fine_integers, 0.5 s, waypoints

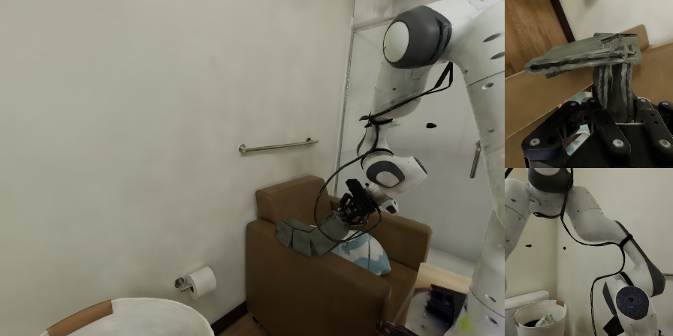R 406 -328 51, 66 0 -75, 67 -46 59, 36. Camera 131 530 458, 64 -73 -24, -75 -66 1
40639,-32789,5097,22551,13734,8515,3579

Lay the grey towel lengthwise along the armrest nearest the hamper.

39449,-34713,3912,23021,12984,8850,7
